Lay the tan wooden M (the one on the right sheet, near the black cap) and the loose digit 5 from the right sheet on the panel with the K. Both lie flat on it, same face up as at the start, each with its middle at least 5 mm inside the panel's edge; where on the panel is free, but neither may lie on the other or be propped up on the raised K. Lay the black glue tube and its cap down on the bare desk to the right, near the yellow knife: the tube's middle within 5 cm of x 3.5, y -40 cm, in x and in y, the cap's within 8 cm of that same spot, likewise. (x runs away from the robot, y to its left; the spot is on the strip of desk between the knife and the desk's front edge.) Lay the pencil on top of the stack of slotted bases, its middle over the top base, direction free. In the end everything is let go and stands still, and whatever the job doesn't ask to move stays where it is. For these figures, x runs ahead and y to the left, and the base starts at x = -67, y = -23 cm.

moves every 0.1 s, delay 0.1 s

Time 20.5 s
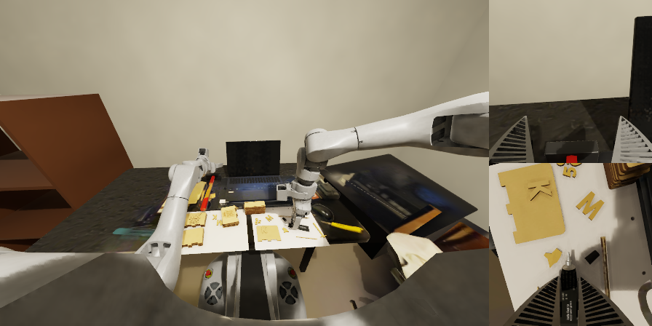C529 R555642353499600499520501598022e612528310 L449614442500544590600503498119e438593285 E500530

R500483502e499483501
R500492502e499488502
R499497503
R499499502
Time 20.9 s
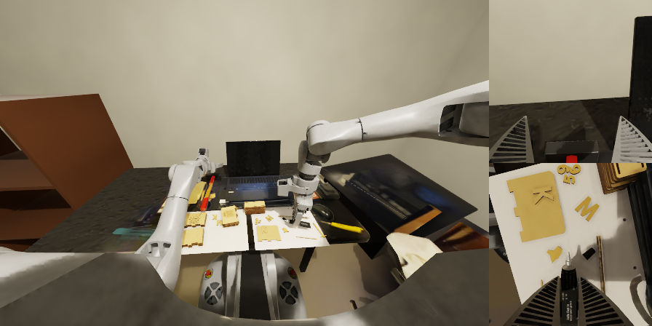C529 R555638353499600499520501598022e612524310 L449614442500544590600503498119e438593285 E500530

hold
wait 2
R514499495500497500500
R528499491500494500500
R532497491501494500500
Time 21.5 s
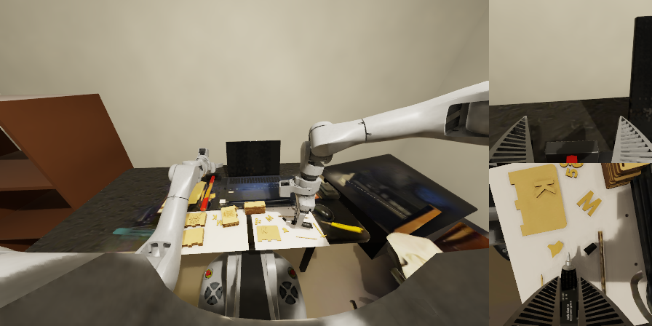C529 R561639351500600499515502599022e616523306 L449614442500544590600503498119e438593285 E500530

R531496492501494501500
R532497492501494501500
R530496493501494501500
R530495493501494501500
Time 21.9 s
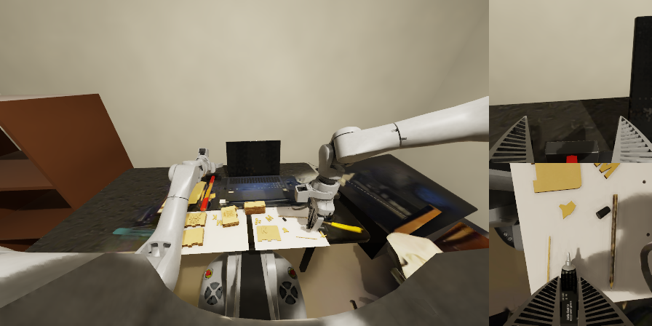C529 R573639347500600499507501600022e624520296 L449614442500544590600503498119e438593285 E500530

R531495493501494501500
R530496494501494501500
R530496494501494501500
R528496495501495501500
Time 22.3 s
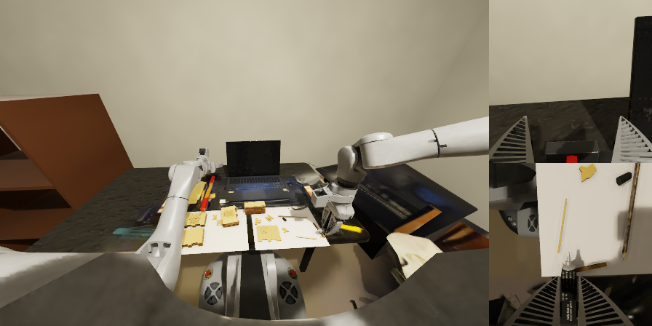C529 R588639342500600498496502600022e631520281 L449614442500544590600503498119e438593285 E500530

R523496497501496501500
R517497499501497501500
R512502500
R509506500501499501500
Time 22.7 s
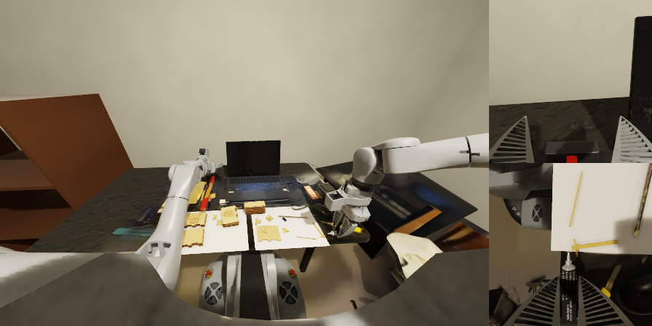C529 R596639340500600499492501600022e633522272 L449614442500544590600503498119e438593285 E500530

R508508498
R506506498500499500500e501498497
R504504499e500496499
R502503502
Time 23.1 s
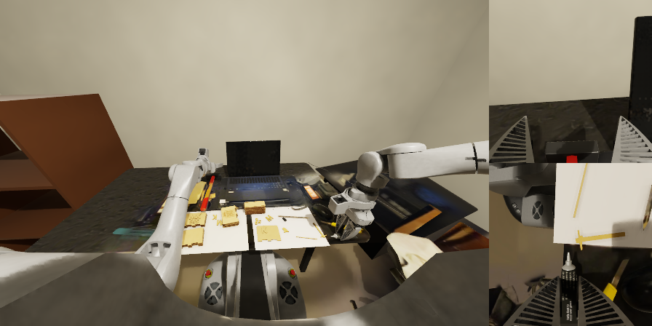C529 R599642339499600499490501600022e634523270 L449614442500544590600503498119e438593285 E500530

R500506500
R499508499
R499506500
R500504500
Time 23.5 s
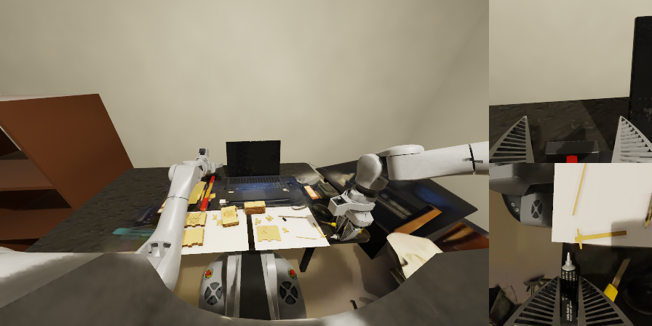C529 R599644339500600499490501600022e634523271 L449614442500544590600503498119e438593285 E500530

R499503500
hold
hold
hold
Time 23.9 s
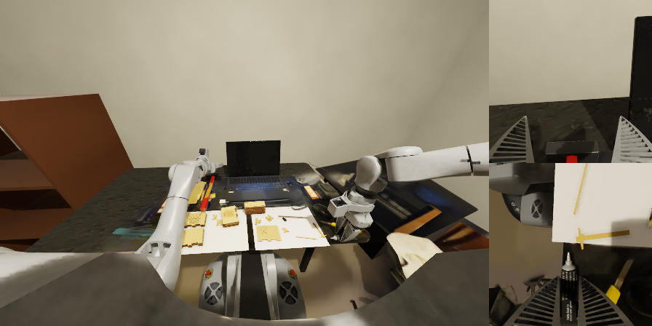C529 R599645339500600499490501600022e634523271 L449614442500544590600503498119e438593285 E500530

hold
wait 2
R500500500501500500514
R500500500501500500509
hold
